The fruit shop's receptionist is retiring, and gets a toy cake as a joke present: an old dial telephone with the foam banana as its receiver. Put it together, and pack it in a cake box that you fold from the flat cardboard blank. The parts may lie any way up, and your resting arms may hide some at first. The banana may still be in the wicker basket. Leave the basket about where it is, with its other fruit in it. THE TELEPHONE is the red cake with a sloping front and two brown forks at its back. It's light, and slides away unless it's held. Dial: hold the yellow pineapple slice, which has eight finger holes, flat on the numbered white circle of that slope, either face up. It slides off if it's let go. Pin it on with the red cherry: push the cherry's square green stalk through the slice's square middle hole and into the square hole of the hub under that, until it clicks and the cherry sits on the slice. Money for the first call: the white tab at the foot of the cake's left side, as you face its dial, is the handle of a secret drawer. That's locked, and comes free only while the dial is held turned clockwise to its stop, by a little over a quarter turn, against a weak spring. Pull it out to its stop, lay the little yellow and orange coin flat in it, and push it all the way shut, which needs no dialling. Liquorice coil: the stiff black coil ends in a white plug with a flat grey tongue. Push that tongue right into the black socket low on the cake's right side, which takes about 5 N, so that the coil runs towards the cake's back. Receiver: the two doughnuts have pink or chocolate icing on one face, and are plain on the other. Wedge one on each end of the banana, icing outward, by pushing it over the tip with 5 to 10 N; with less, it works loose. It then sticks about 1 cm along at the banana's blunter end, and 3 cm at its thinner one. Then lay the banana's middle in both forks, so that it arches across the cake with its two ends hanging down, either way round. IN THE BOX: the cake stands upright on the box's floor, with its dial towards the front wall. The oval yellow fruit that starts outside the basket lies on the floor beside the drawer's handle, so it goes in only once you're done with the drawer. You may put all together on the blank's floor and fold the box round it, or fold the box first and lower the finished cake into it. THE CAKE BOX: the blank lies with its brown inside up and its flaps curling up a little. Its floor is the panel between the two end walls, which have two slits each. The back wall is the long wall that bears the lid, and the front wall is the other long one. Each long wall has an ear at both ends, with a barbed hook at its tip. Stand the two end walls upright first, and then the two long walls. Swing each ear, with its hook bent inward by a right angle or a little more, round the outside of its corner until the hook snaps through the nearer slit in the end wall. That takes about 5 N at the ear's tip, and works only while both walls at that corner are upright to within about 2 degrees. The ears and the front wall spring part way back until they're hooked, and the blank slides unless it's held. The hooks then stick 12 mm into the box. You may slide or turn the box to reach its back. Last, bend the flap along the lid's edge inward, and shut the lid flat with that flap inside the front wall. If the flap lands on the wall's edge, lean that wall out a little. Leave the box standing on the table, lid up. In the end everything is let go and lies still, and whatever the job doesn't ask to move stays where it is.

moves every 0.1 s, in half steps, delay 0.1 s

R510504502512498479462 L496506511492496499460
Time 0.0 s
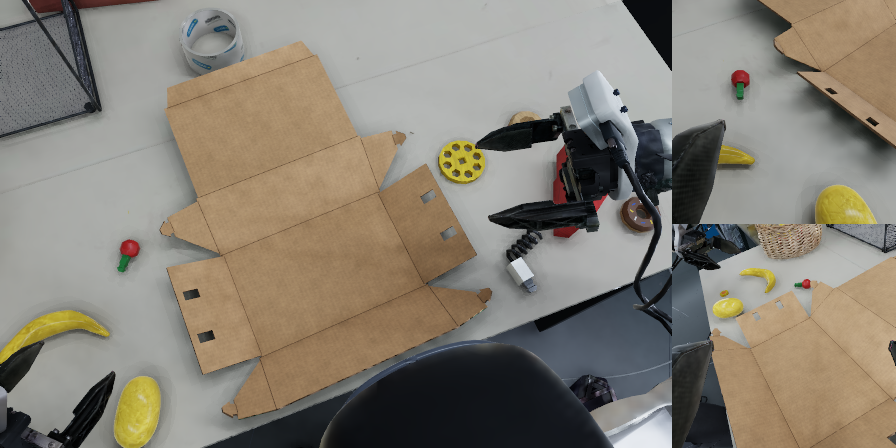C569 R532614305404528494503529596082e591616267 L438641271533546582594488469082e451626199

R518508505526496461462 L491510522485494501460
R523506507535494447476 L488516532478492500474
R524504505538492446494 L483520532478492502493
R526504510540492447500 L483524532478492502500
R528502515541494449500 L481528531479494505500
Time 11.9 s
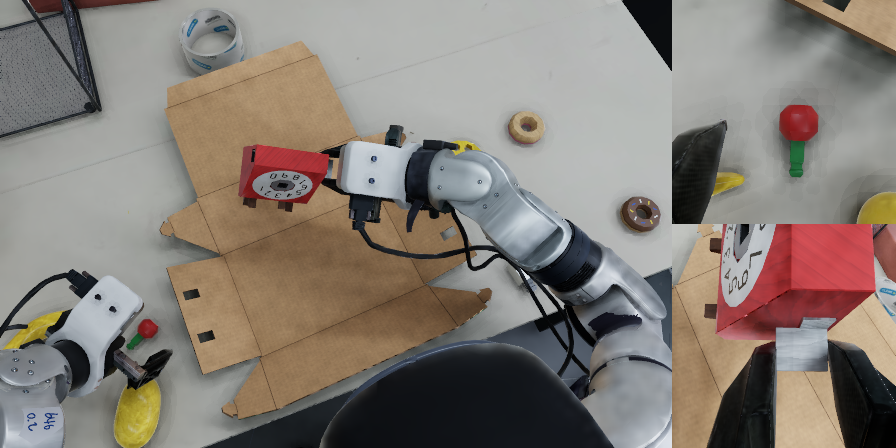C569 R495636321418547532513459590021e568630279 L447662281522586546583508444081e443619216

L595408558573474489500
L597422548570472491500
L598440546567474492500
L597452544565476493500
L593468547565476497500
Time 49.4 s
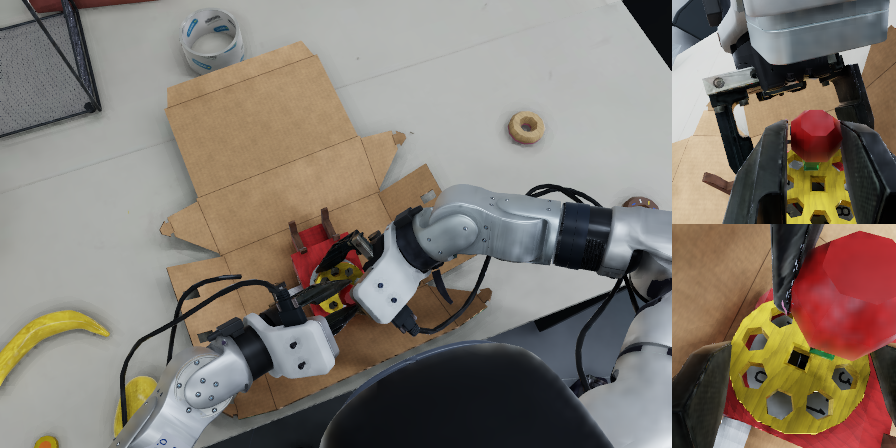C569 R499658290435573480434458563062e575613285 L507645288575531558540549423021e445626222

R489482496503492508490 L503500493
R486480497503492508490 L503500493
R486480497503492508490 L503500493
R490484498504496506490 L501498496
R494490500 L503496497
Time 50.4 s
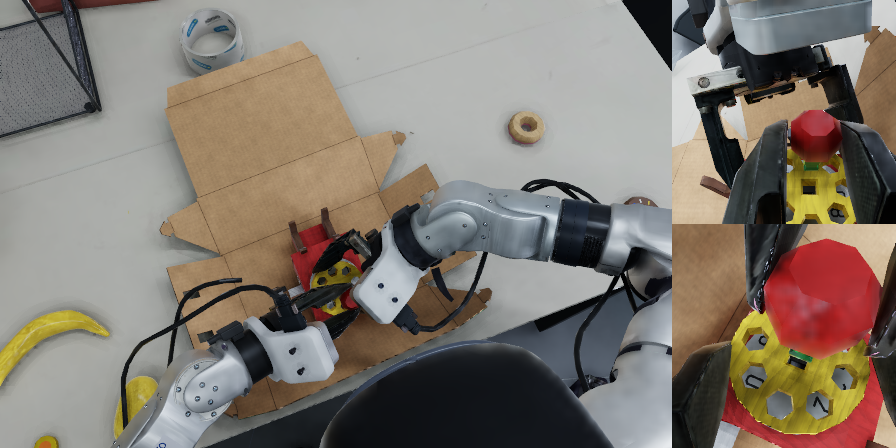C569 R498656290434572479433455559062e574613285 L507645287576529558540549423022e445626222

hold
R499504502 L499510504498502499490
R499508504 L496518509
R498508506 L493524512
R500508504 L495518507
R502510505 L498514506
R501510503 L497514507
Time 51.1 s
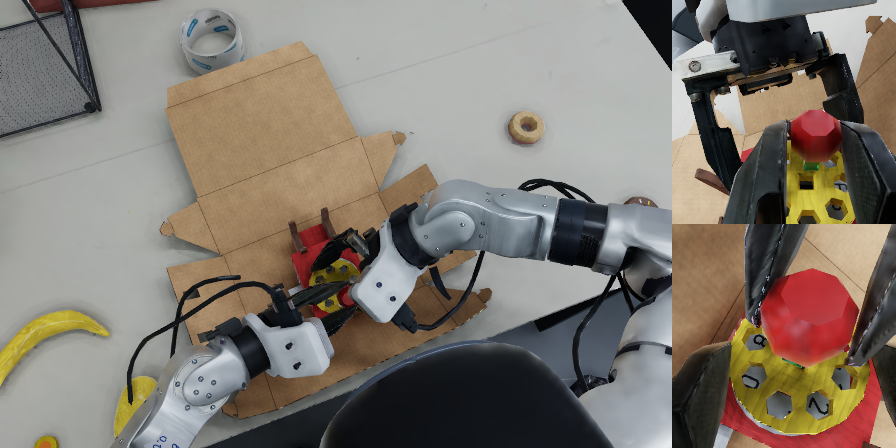C569 R498656290433571479433454559062e573613286 L506648288577529557540549422022e446628223

R501512503501500498490 L496516509498502499490
R501512503 L496516509
R503512503 L497514507
R504510501 L500510504
R503508499 L501504503
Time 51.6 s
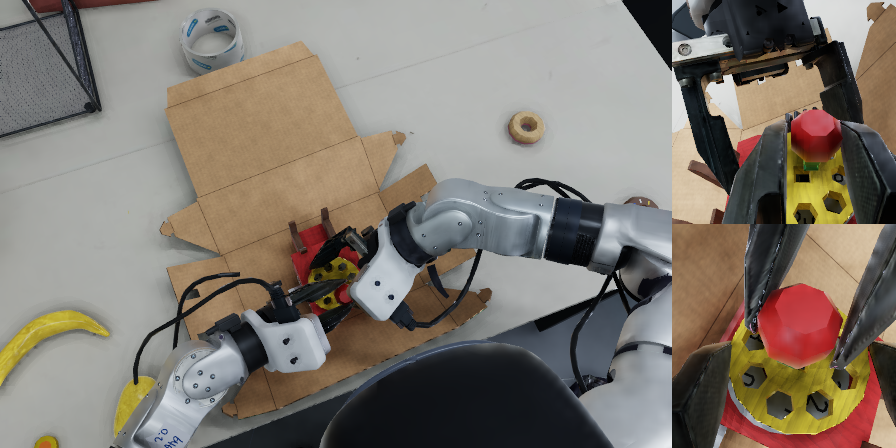C569 R497657291433572480433453558062e573614286 L506651290577529557539548422022e447629224

R503508499
R503508497
R503508499
R503506499
R503504499
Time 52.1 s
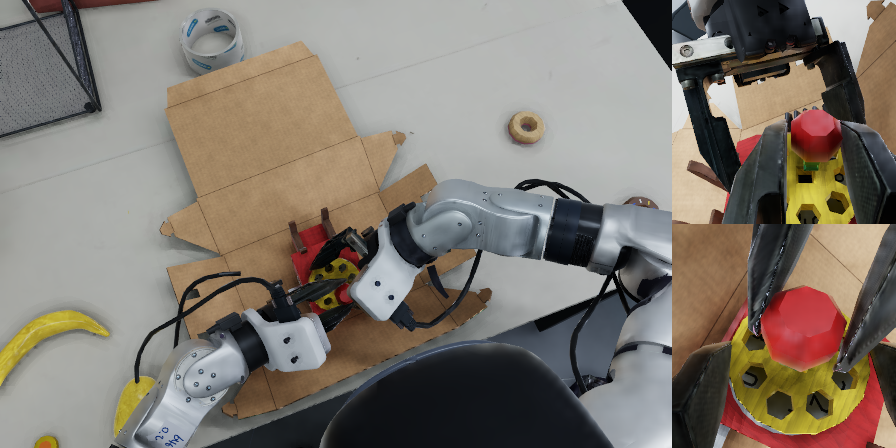C569 R497658291433572480433454558062e573614286 L506651290577530556539548422022e447629224

hold
hold
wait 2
R500500500503502499490 L499502502496496505490
R503500499503504497490 L499502502491490512490
L500500500492492510490
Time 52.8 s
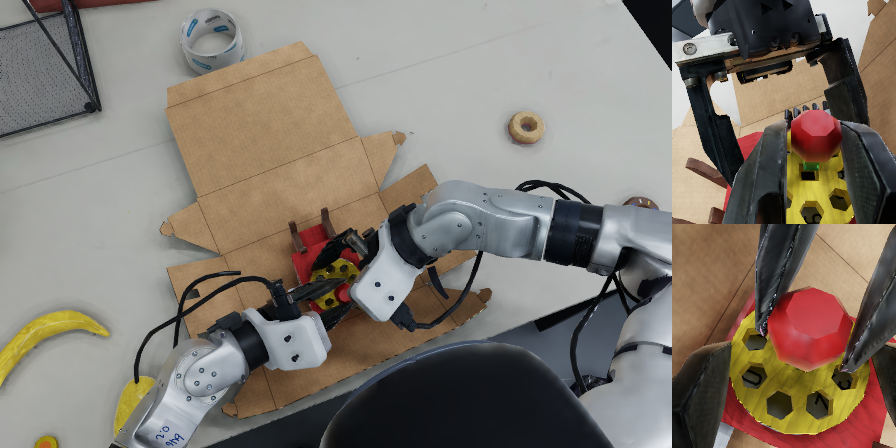C569 R498658291434572480433454558062e573614286 L506652290576532557539548421021e447629224

L501498498497496503490
hold
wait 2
R499500502 L501498498
R499502502
L501500498
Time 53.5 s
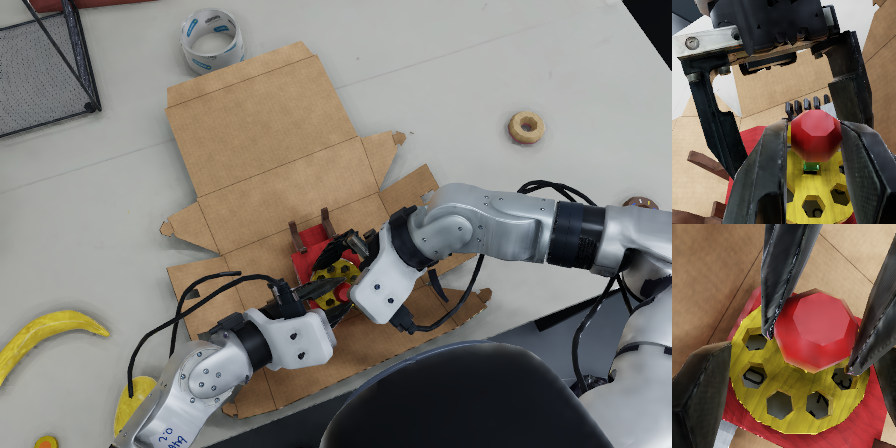C569 R498658291434573482433454559062e573614285 L505651290573535558540548422022e446628224

L500502500
L499506504
L498508506
L497512507
L498514506
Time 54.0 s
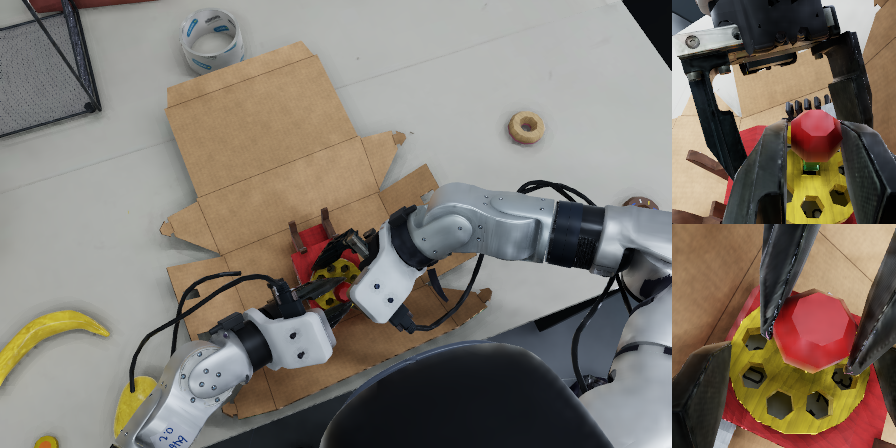C569 R498658291434573482433454559062e573614285 L505652291573535559540547422022e447628224

L497514507
L497512507
L497512507
L497512507
L497512507
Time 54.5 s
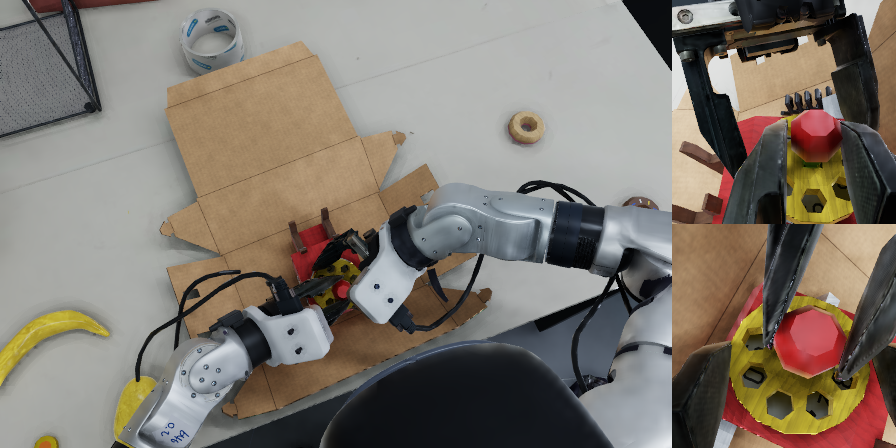C569 R498659291434573482433455559062e573614285 L505654292573535559541546421022e448629225

L497512507
R499500502 L497512507499502504490
R499502502 L495516507
L491522507496498505490
L490522505496496505490
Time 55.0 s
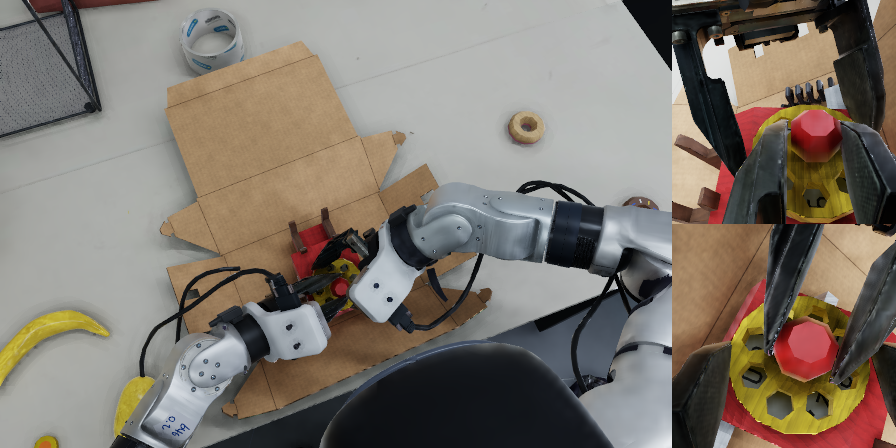C569 R498659291434573482433454559062e573614286 L504656293574535558541546421022e448630226

L490520503495496507490
L490518503495498507490
L490520503495498507490
L495512502496500505490
L497506501499500504490
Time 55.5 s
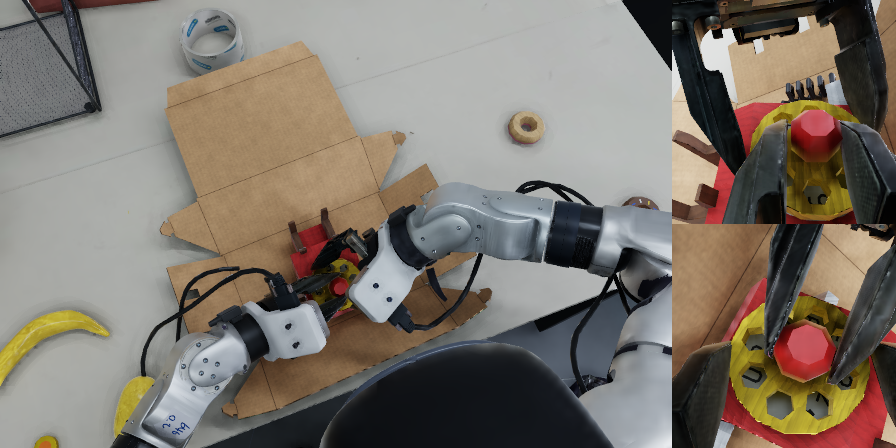C569 R498659291434573482433454559062e573614286 L504657293573535558541546421022e448631226

L502502501499500502490
L502500501
hold
hold
hold
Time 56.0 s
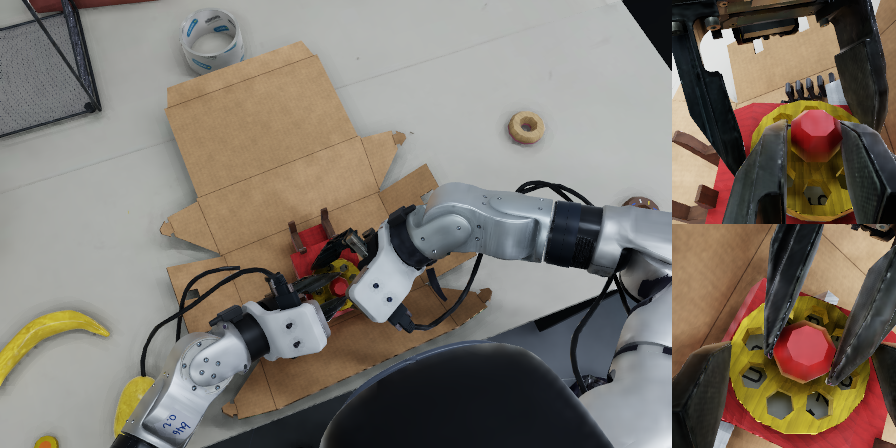C569 R498659291434573482433454559062e573614286 L504657293573535558541546421022e448630226

hold
R500500500499500502517 L500502500502502501514
R500500500499500502517 L500502500502502501513
R500500500499500502514 L500500500500500500510
hold
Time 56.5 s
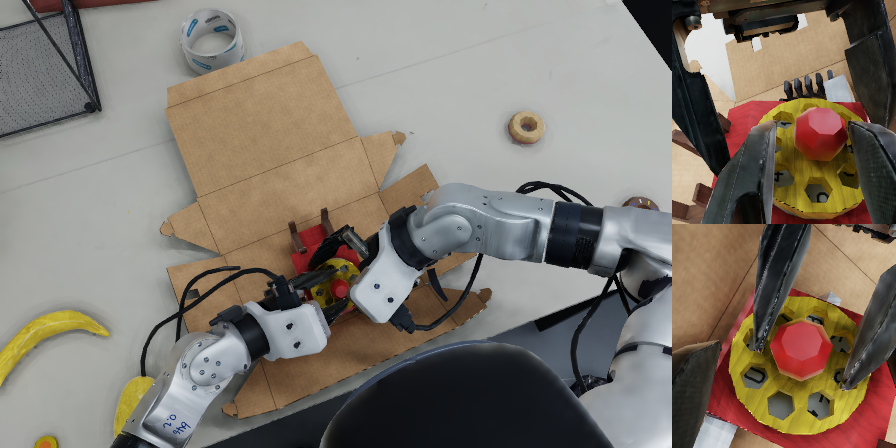C569 R498659291434573481433454559076e573614285 L504658293573536558540547421032e448630226

hold
hold
hold
R511488504 L490484494
R522476509 L478470485
R531466508 L476472484492502499500
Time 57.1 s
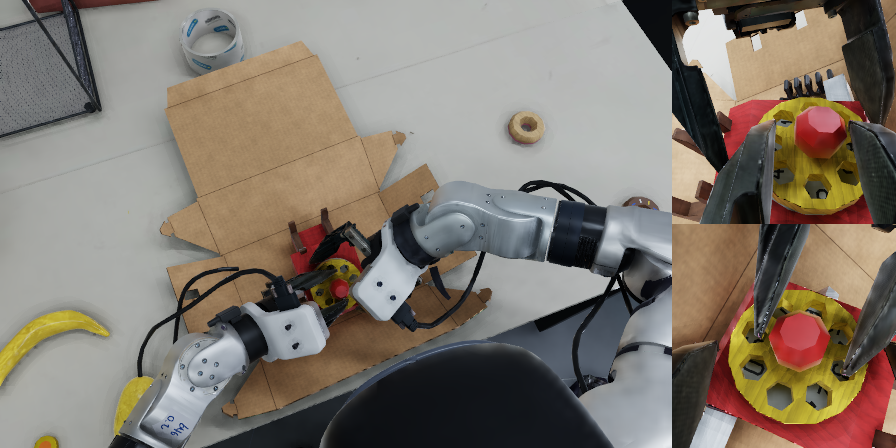C569 R499658292434573483434454559077e574613285 L503657293573537558540547421033e448629226

R530460501 L479480488484504496500
R499454480511482487500 L477492493478502496500
R466446461523466473500 L469496497478500496500
R451444449536464462500 L463504501478496496500
R460456448543470456500 L458510503475494497500
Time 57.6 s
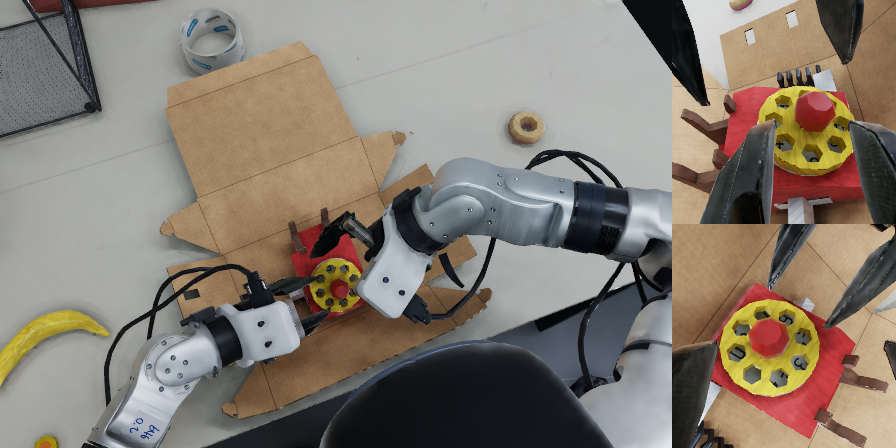C569 R499647290442580482423454545077e573606287 L498654289575542551538535415033e445625224

R487472461548478454500 L457514507477492500500
R509482476551484457500 L460516508477490500500
R538498495554488461500 L464518510478490502500
R550506504555484463500 L468520511477490504500
R563518520554478465500 L475520510477492504500
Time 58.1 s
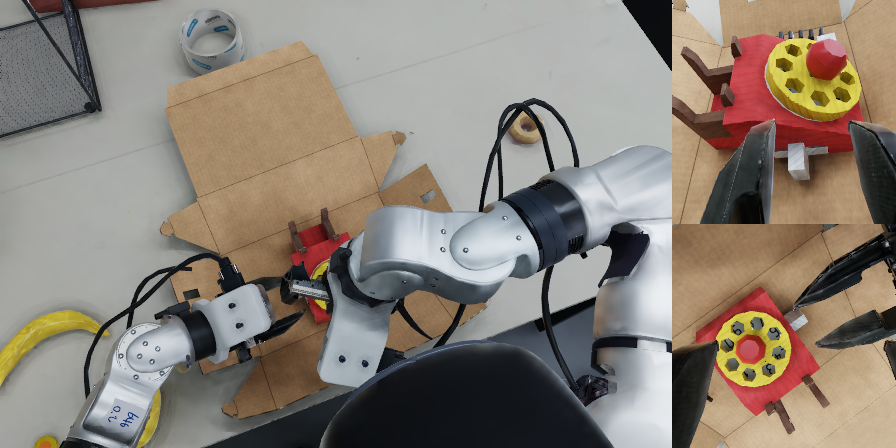C569 R498640282470595507406470514077e557596293 L491657289573550547542520412033e444623225

R566528530553472467500 L478524507474496505500
R549540540537464469500 L485522505474498505500
R525548542522456470500e501484496 L487520506474500505500
R492544538498458471500e480490501 L492518503477500504500
R468538528482462474500 L496518505480500503500
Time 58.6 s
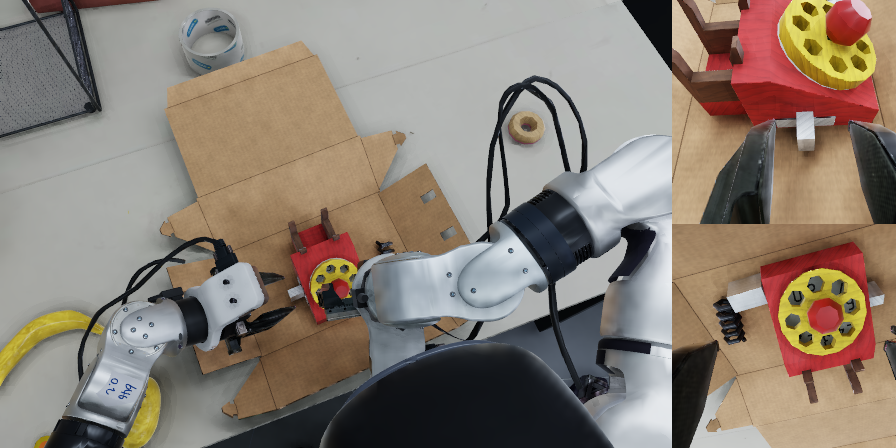C569 R507647289486595529402491482077e556591292 L488661290570560538543507410033e444622229

R461532513463468473500 L497512503487498501500
R467524509457474473500 L495506502493498502500
R483512506470486482500 L495502502
R497504507487496491500 L495500502
R503500508 L494500504
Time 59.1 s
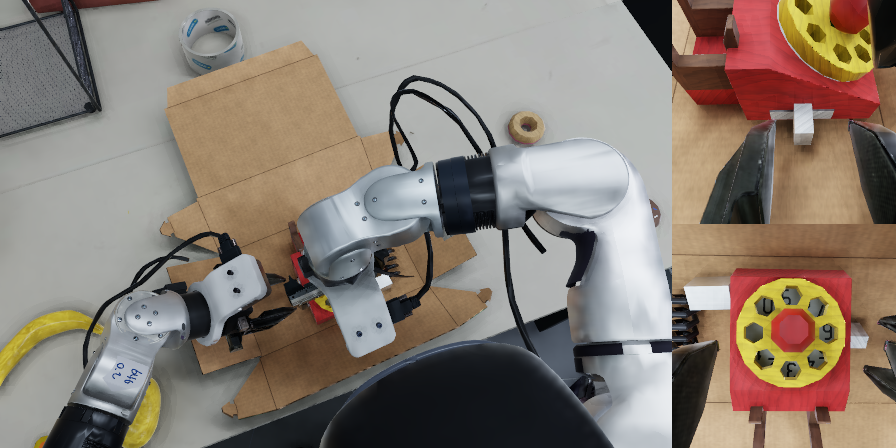C569 R500653290499600505407501462077e546593293 L488663290570563533543500409033e444622231

R503500503 L494498504
L494500504
hold
hold
hold
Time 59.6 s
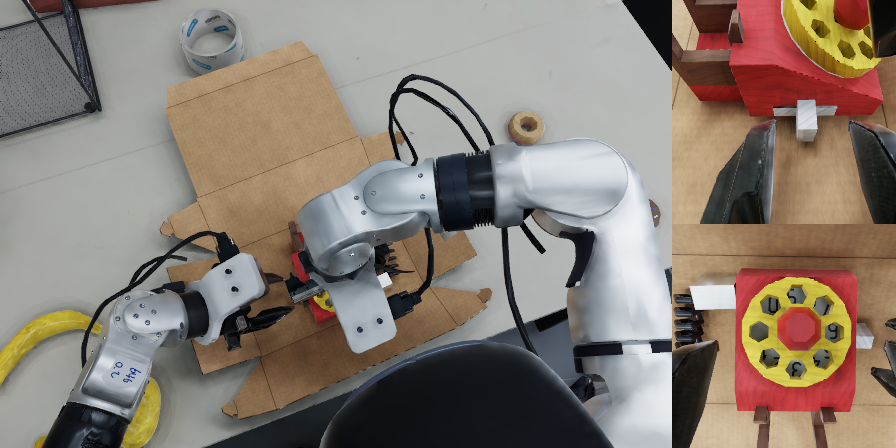C569 R501653290500600504407502463077e546593293 L487663290570564533543500410033e444622232

hold
hold
R497510501502500501462 L505506504
R500520500502500501462 L510514506
R499516502502498501476 L509514505
R502518501500498500494 L507516503
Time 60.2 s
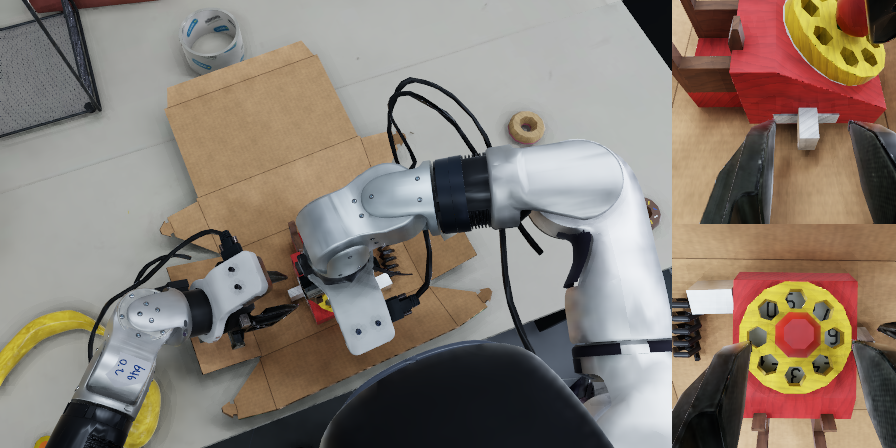C569 R501655290501600504407502463043e545594293 L489664291571562533543499410033e445623232

R501520498 L507516503
R501522498 L509518504
R500514500 L504514500
R500508500 L504514500
R502504501 L506514500
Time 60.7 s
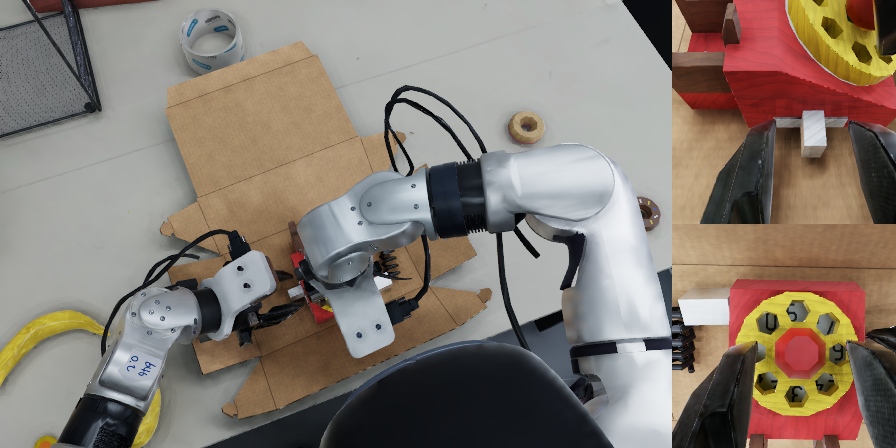C569 R501658290501600504407502462040e545596293 L490666292570563533543500410033e446624233

R502504501 L508518501
L508514501
L504510500
L503506497
L503506497
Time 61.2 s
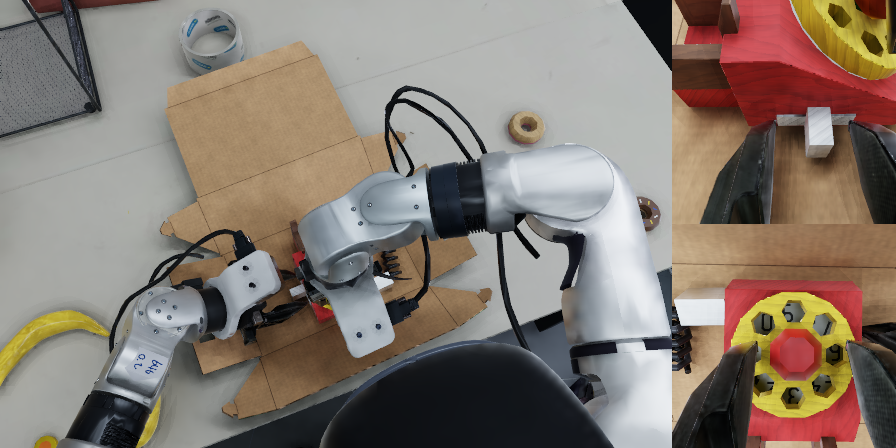C569 R501658290500600504407502462040e545596293 L491668293570563534543500410033e447625234

L503506497
L503506497
L503504497
L501504496
L501504496
hold
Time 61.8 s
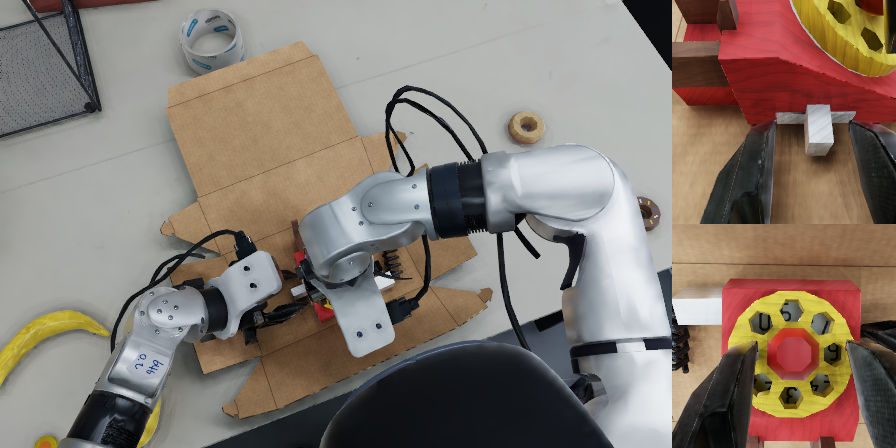C569 R501658290500600504407502463040e545596293 L491668293570563534543500410033e447625234

hold
hold
hold
hold
R500500500500500500460 L499498502501498498466
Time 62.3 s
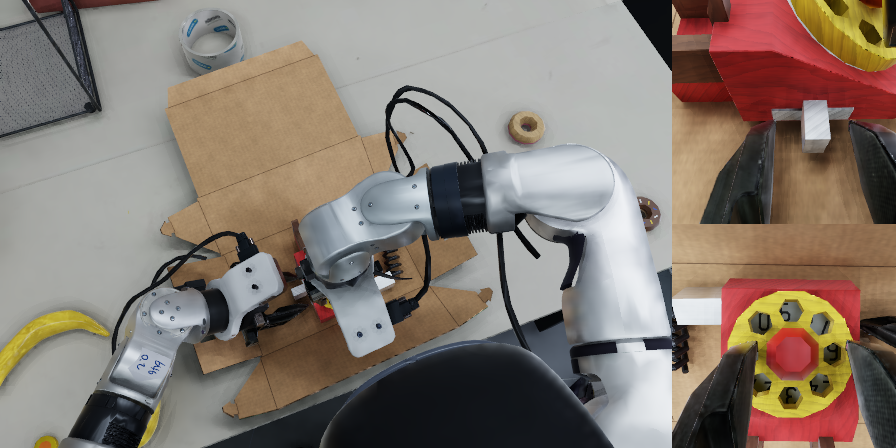C569 R501658290500600504407502463040e545596293 L491669292570564533543500410033e447626234

R500500500500500500460 L499498502501498498466
R498500499500500500475 L499498502501498498481
R498500499500500500479 L500496500501500498491
R498500499500500500479 L500496500501500498491
R499500497500500500479 L500496500500500500491
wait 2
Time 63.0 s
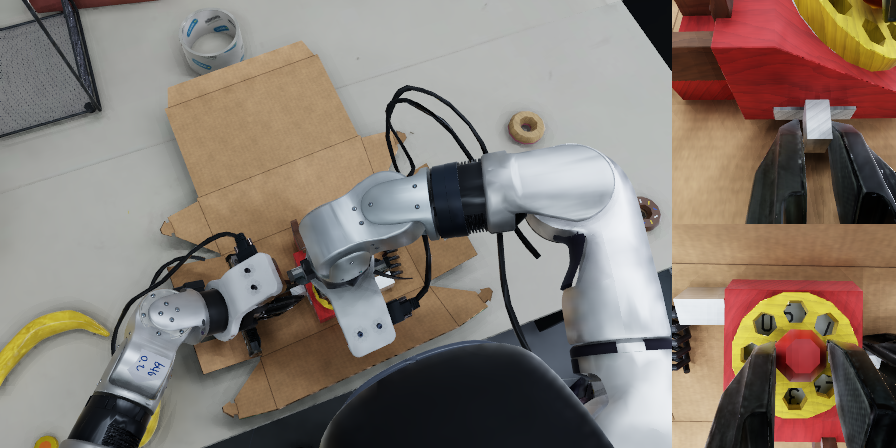C569 R501658290501600505407502463022e545596293 L491669292569564534544500410010e447626234

hold
hold
R498500499496516509490
R498500499493534519490
R496500499490546526490
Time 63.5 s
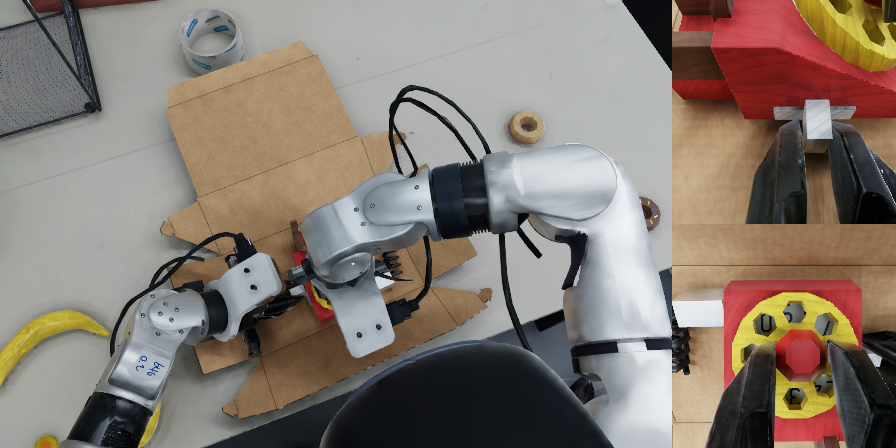C569 R501658290498600504406499467022e546596293 L491669292569564534544500410010e447626234

R496500499490548526490
R496500499488548525490
R496500499488546525490
R495500496488546525490
R496500499490548526490
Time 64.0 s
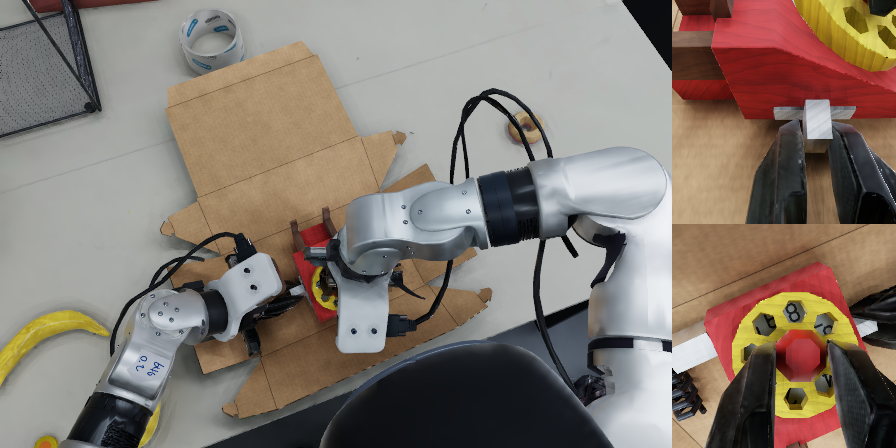C569 R500658290479598501402479502022e556598293 L491669292569564534544500410010e447626234

R496500499490548526490
R496500499488548525490
R496500499488548525490
R496500499487548527490e532534489
R496500499487546527490e528536487
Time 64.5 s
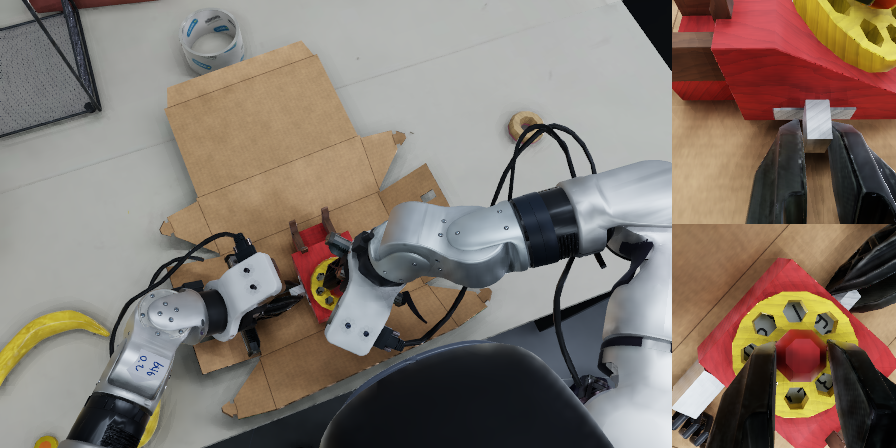C569 R499657291461592504416462538021e563602292 L491669292569564534544500410010e447625234

R496498499487546527490
R496498499488546525490
R498498499488548525490
R498500499488548525490
R498498499490548526490
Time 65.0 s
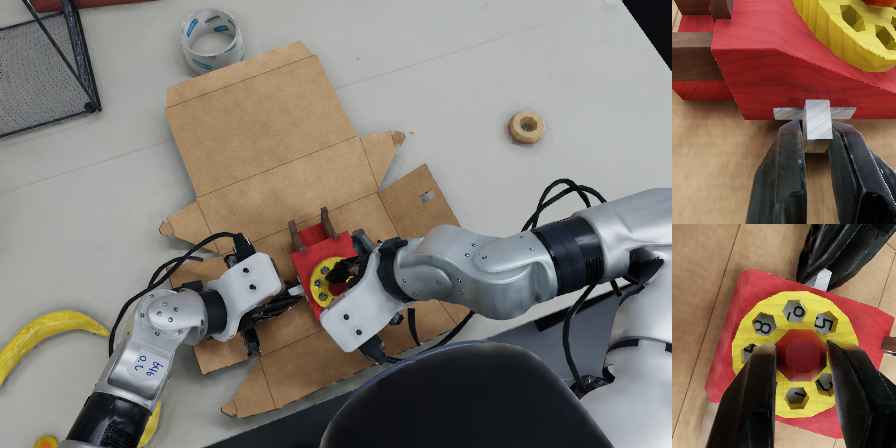C569 R499657292446583514445452568021e569610289 L491669292569564534544500410010e447625234

R500498500490546526490
R499498502488546525490
R500498500488546525490
R501498503489546524490
R502498501489546524490 L504500500
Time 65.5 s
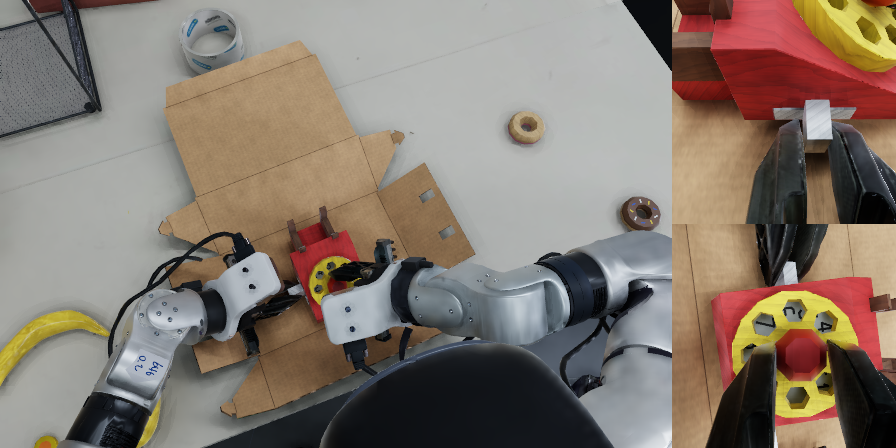C569 R499657293438573530484451585021e570622283 L490669292568564534545500411010e447625234

R502498501488546525490 L504500500
R503500499492528516490
R503500499495510507490
R500500496
R498500495
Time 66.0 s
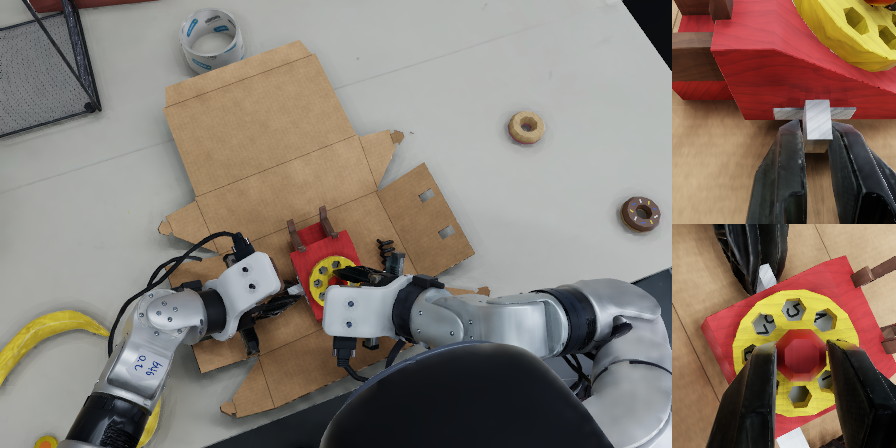C569 R499656294438567541510455589021e569633276 L490669293568564534545500411010e447625234

R498502493
R498502493
R498502493
R498502493
R498502493
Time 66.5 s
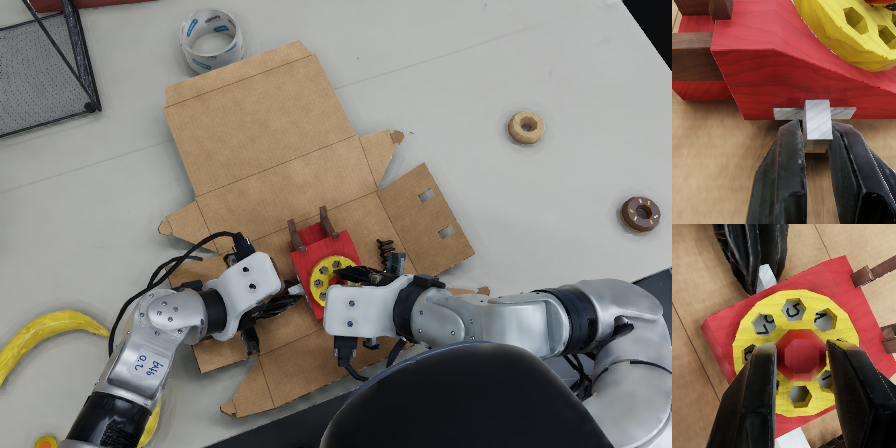C569 R499656294438567541511455589021e569633276 L490669293568564534545500411010e447625234

R498500495
R498500495
R498502495
R500502496
R500502496 L491500495
R498500495 L480500490
R498500495 L473500487
L468500488
R505502504 L466500489
R506502507 L463502490
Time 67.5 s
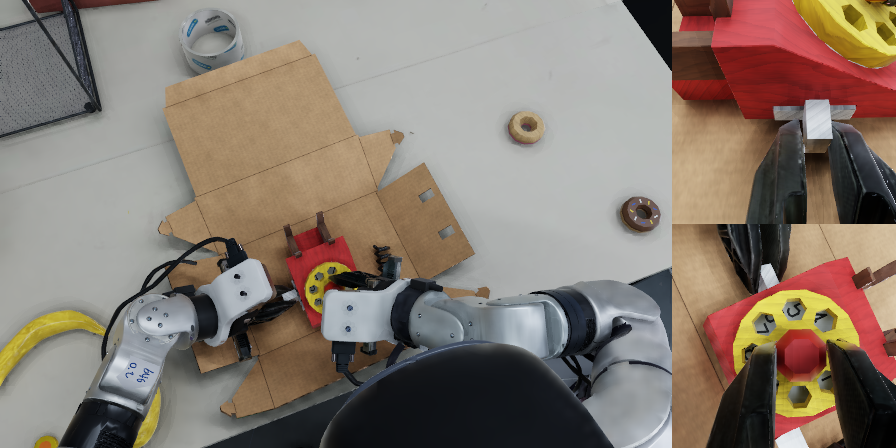C569 R498656292436567538509457590021e569633276 L488669291570563533542501409010e446625233

R506502507 L467502492
R506502507 L474502494
R504500506 L474502494
R504500506 L472502494
R502502505 L471502493
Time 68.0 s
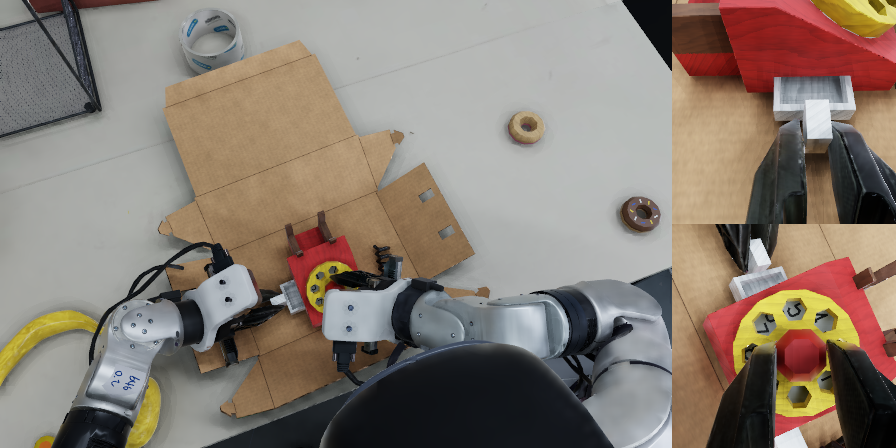C569 R498656292436567539509457590021e569633276 L485669289570563533542501409010e446624231

L471504493
L476504495
L481504495
L484504496
L484504496
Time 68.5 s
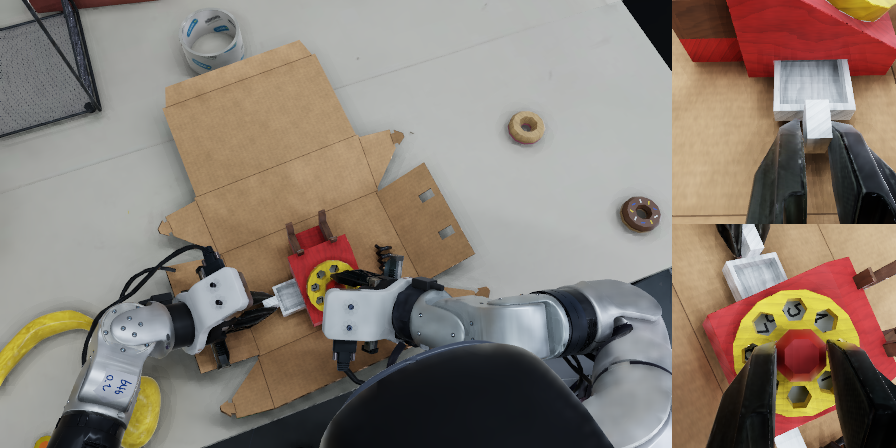C569 R498656292436567539510457590021e569633276 L483669289570562534542501409010e445624230

L484504496
L484504496
L488504498
L492504499
L494504500
L494504500
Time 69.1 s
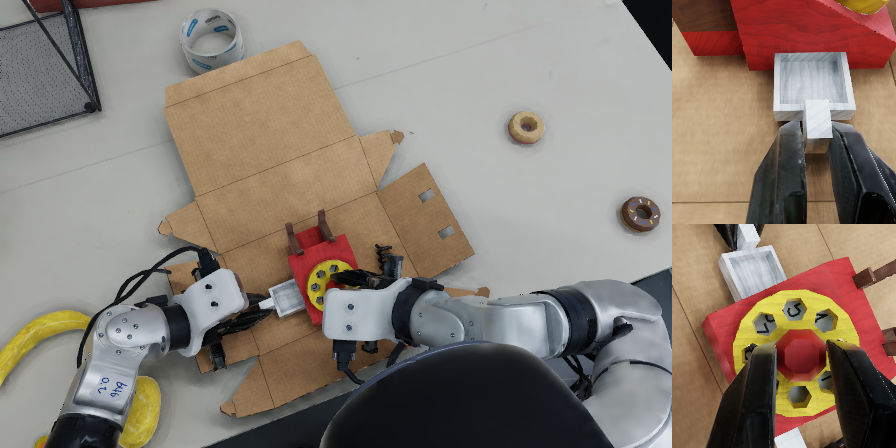C569 R498656292436567539510456589021e569633276 L482669288570563534543500410010e445624230

L496504500
L496504500
L496504500
L496502500
L497502501
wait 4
R501500498500500500517 L498502499500500500533
R501500498500500500518 L498502499500500500533
R501500498500500500514 L498502499500500500524
R500504489 L500500500500500500505
R498504489
R498504489
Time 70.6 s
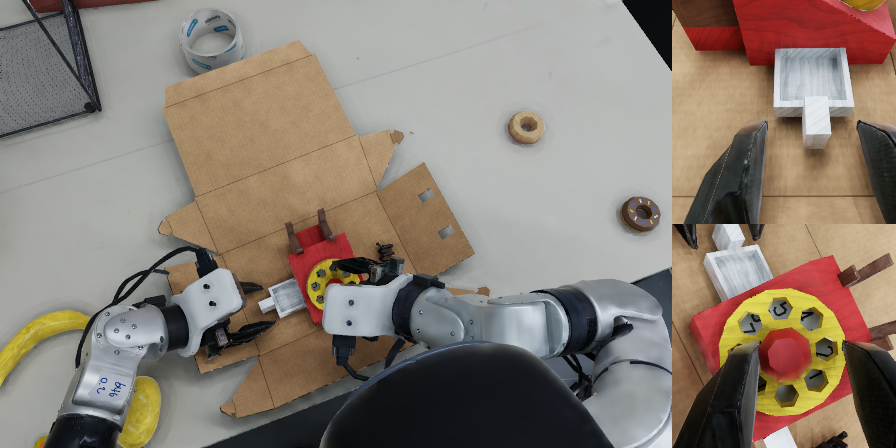C569 R499656294437565542512454588037e569632276 L481669288570563534544500410041e445623230

R498504489
R515488478 L490480494
R533472470 L476458489
R526466478496496500500 L478450485490500515500
R504468484492490503500 L488454487478500528500
R490476492486484503500e512450530 L488460480463498539500
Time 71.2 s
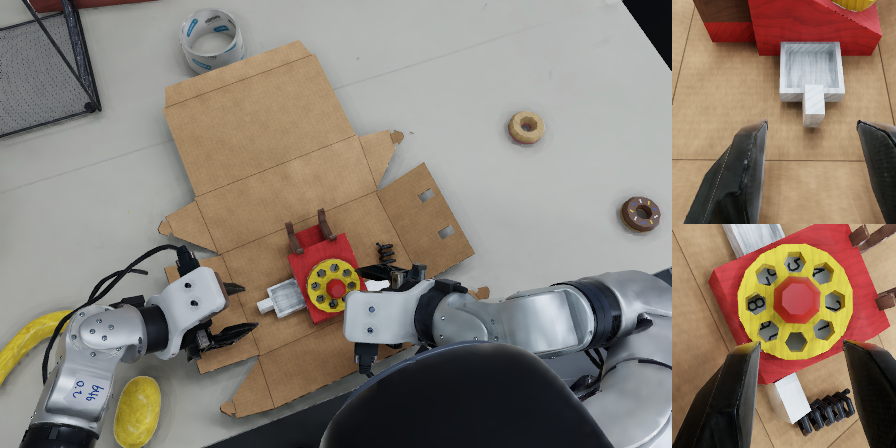C569 R505655291441571539508457590037e573628278 L476663287565569532544500410041e442617228

R495482502486484497500e520434531 L484470470454494542500
R492482503482484497500 L461462451447482531500
R490486498479484498500 L442452439447470520500
R493486506482486497500 L427448429460458498500
R491482513485486499500 L423448427477452482500
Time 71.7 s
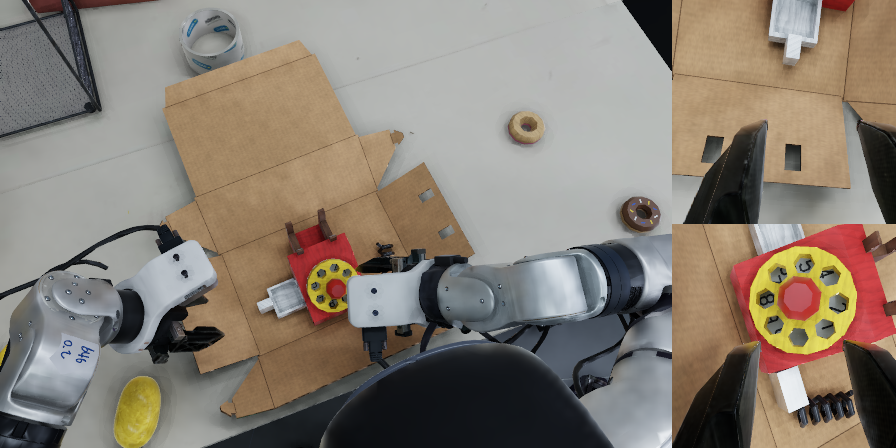C569 R506653291443579523494469595037e575618283 L466651278543590513557485419041e440603228

R492482516486486497500 L421456431497448473500
R494484517487488495500 L425460443514448469500
R495486518488486493500 L428472453525450473500
R498488516487486491500 L426480463532452478500
R499498508491488486500 L420502458534450485500
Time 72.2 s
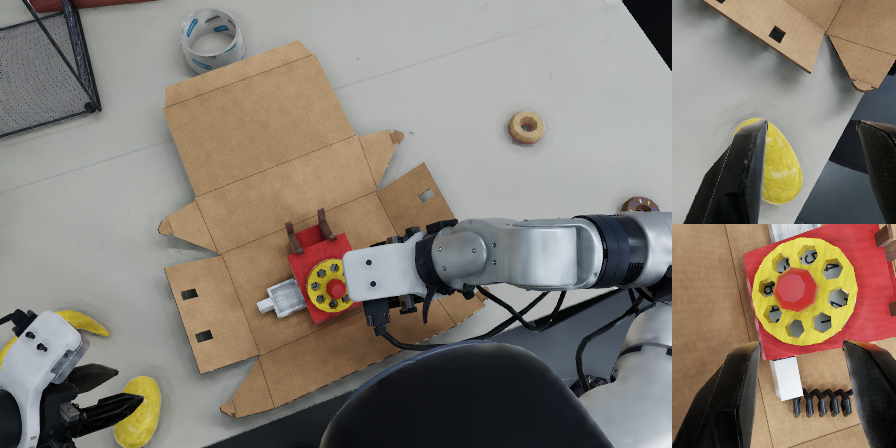C569 R507653292449586506482483597037e574611285 L449644261549582529580471447041e444589211

R500506500492490482500 L409518448534446490500
R506520490496490481500 L400538438532440501500
R511526487503492482500 L395550432530438511500
R511524498502490488500 L406560434520442521500
R508514512502486494500 L414562439513446527500
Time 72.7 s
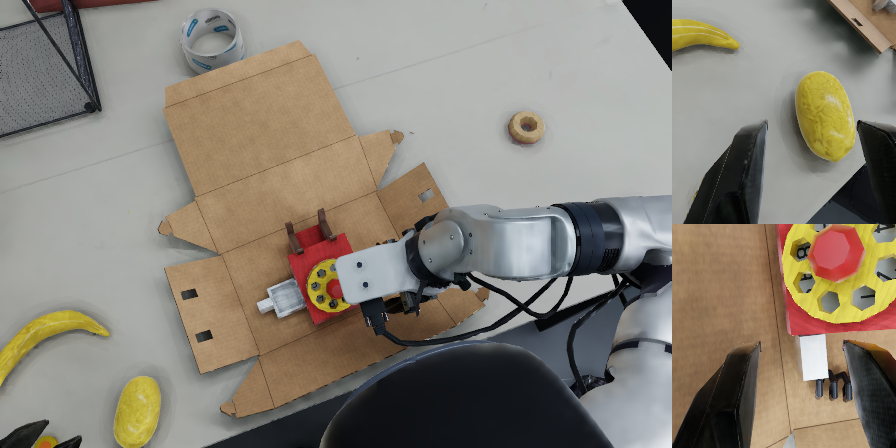C569 R511658290464593496474494596037e571609288 L432651252534568566594476476041e445588208

R505506526497486501500 L439548453505458526500
R500500532496484505500 L457536462500470522500
R494500528493484506500 L465534467496468522500
R491500524493484506500 L471542470495464524500
R489496517497488507500 L478532472495472518500
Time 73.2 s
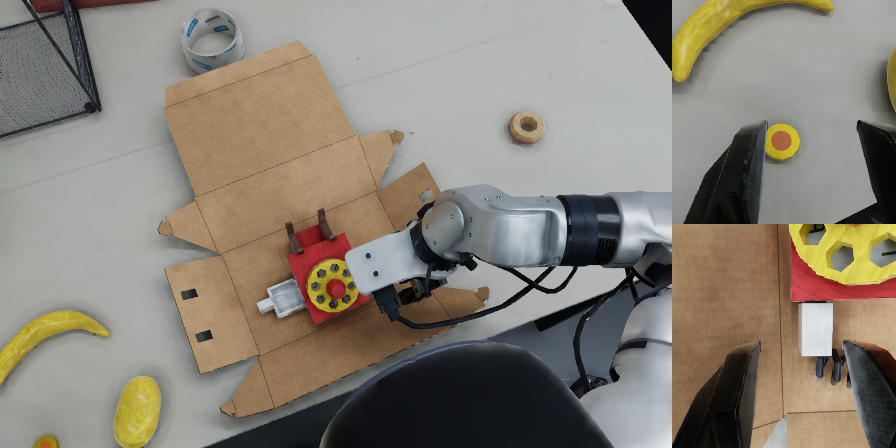C569 R515662293469594486465502594037e572607288 L421660247503566575600493503041e443594208

R484490513502492507500 L492518477494488510500
R483486511505496508500 L497510480492496503500
R485486511506498507500 L502510479491500501500
R486486509505498508500 L499510480491500501500
R486486509505498508500 L497510480491498501500
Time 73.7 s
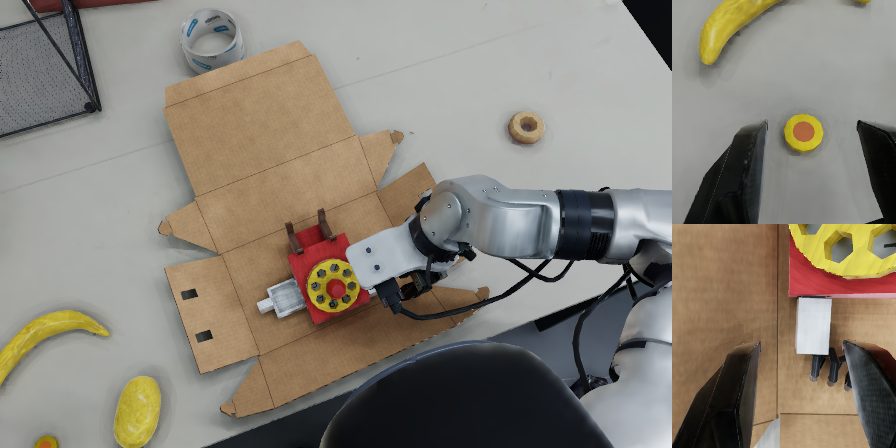C569 R515663293470594483462505592037e572607288 L419662247492565576599499511041e443595208

R486486509506498507500 L496506483493498502500
R491492507 L498504489
R496496505 L498502493
L500502496
hold
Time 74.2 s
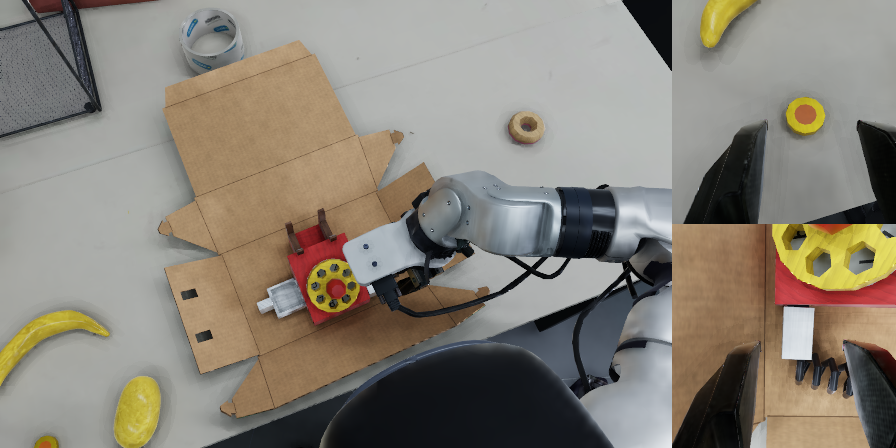C569 R514661294467593485461501592037e572607288 L419663244491567574599499512041e443595208

hold
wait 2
R496508499 L500512511
R494516498499500502500 L497524518502502501500
R497518497 L498524521
R499520497 L497518520
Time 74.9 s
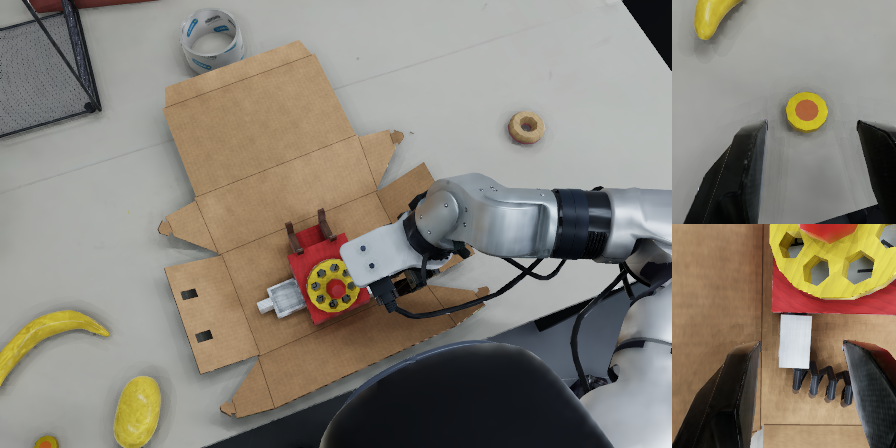C569 R513663294466593485461500592037e571608288 L419666245492568573599499511041e442597209

R497518497498502499500 L497514518
R497518497 L499516519
R501514498 L499510515
R501514498 L499508515
R500514496500502500500 L500510517
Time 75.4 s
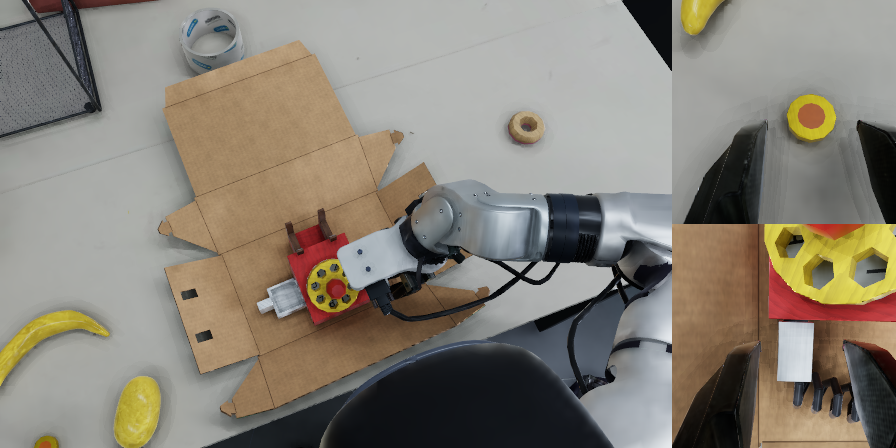C569 R512665294466593485462500593037e571610288 L419669247492568573599500511041e442600210

R498516495 L502512518
R500516496 L500512517
R500512496 L499506513
R503508497 L500502511
R501504496 L500498511
